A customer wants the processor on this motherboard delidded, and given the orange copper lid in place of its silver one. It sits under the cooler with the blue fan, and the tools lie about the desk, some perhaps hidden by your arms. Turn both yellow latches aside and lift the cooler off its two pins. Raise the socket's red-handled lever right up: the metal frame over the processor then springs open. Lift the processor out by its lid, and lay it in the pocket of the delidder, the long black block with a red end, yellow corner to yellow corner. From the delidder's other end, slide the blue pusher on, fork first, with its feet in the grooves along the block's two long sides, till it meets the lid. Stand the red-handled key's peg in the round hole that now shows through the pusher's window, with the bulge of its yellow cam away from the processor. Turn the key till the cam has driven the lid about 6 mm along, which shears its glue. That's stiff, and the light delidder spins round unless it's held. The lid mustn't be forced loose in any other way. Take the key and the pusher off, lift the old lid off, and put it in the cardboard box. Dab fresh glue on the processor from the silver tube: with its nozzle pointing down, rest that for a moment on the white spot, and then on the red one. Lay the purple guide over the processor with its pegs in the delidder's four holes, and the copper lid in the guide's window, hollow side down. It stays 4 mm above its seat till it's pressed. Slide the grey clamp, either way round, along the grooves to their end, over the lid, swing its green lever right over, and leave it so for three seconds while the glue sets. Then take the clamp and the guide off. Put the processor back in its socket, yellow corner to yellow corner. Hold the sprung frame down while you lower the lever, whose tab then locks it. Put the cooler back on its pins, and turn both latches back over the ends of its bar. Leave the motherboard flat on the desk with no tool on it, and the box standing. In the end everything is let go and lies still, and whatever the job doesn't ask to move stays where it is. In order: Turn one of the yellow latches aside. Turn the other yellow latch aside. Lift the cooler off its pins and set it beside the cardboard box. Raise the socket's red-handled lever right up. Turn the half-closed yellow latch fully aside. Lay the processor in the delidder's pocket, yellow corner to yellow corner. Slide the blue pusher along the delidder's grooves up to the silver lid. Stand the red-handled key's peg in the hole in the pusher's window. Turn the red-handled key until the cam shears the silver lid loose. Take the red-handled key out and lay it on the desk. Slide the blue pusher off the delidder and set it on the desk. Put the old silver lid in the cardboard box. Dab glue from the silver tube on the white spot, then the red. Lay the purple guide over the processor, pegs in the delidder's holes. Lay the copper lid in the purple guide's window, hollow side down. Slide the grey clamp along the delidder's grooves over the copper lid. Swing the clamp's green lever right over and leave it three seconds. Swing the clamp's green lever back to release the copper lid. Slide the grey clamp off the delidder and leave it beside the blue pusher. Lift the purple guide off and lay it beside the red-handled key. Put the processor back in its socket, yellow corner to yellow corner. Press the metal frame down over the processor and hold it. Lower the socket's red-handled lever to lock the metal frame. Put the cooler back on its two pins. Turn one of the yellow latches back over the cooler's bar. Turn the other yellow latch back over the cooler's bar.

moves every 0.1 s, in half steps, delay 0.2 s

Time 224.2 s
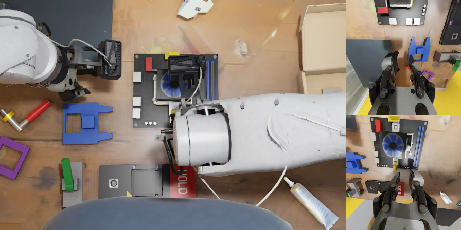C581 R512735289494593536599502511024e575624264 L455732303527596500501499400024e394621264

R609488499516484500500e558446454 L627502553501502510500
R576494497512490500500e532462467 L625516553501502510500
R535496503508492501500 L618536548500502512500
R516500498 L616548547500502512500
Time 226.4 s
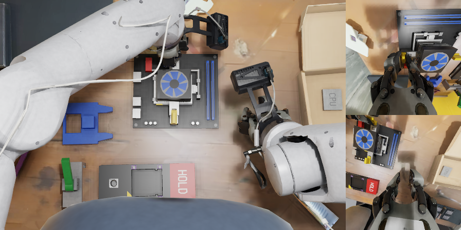C581 R538731290485586549596501529024e592611253 L498748322512599499499499400010e447644273

L500500500500500500493
L500500500500500500493
L500500500500454500493
L500500502500410500493
L499500496498398500493
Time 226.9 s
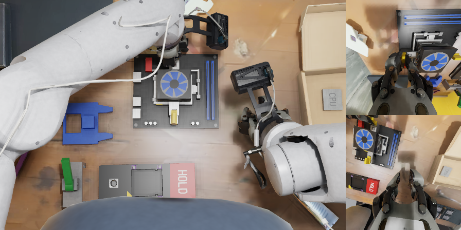C581 R538731290485586549596501529024e592611253 L499748323512599500507500400007e446644273

L499500496500396500493
L499500496500398498493
L499500496498398498493
L501500496498398498493
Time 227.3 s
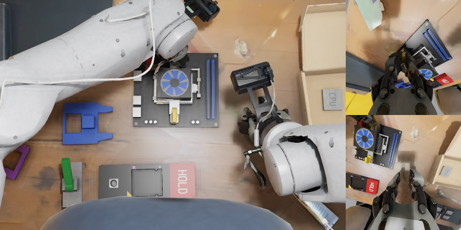C581 R538731290485586549596501529024e592611253 L499748323507599509574501433007e442646273

L504500497500398498493e509524493
L506500497499442496493e507512495
L506500497500490498493
L504500497500500498517
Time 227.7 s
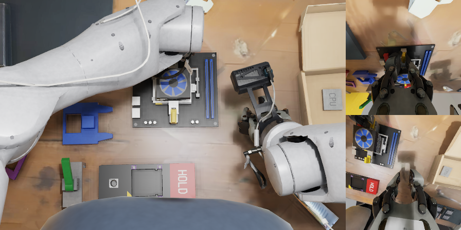C581 R538731290485586549596501529024e592611253 L498748323500599512600500499007e442650272

L504500497500500500517
L504500499500500500514
hold
hold
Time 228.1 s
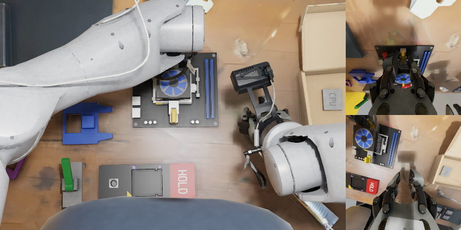C581 R538731290485586549596501529024e592611253 L499748323500599512600500501021e442650272

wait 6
L500480498
L500460498
L492444503500516498500
L486440504502532498500
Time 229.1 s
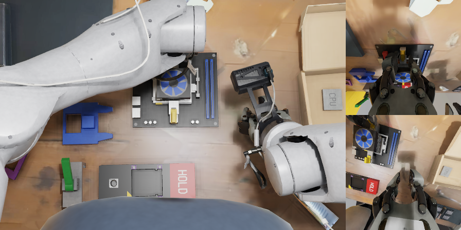C581 R538731290485586549596501529024e592611253 L499746322500599512600500501023e441648273

L470456504504550499500
L464474499502566498500
L453482498502570500500e458446506
L452482501504568499500e460448504
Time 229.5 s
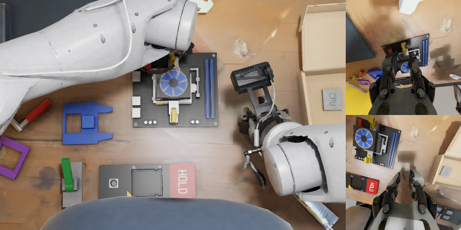C581 R538731290485586549596501529024e592611253 L496737321506599511596497471023e434639275

L450484501504568499500
L449486499502568498500
L449486499502568498500
L450488501504568497500
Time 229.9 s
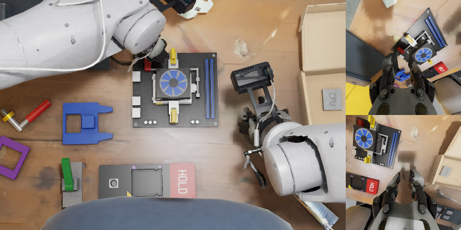C581 R538731290485586549596501529024e592611253 L487734320513599507567496426023e426630276

L451490499504568497500
L451490499502568498500
L453490498502568498500
L454490500503566495500
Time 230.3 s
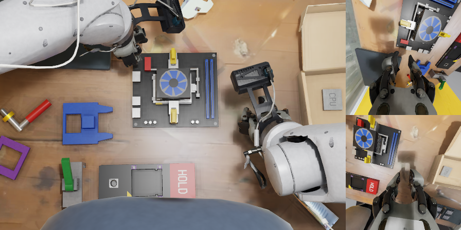C581 R538731290485586549596501529024e592611253 L477732319517599499518496402023e419626275

L456492500501568496500
L456494500502568498500
L463496497501566496500e500492500
L467498495499566494500e510482503
